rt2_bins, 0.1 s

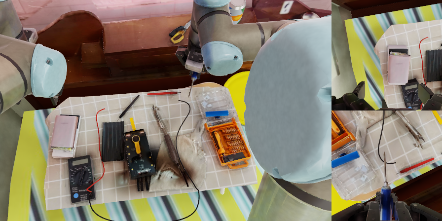R 525 -148 92, 1 0 -100, 39 92 0, 19. L 409 275 177, -20 2 -98, -11 -99 0, 87. Camera 70 -3 840, 41 -6 -91, -7 -100 3

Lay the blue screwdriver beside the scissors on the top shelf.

0 154 122 126 128 128 117 255 128 128 128 128 128 128 0
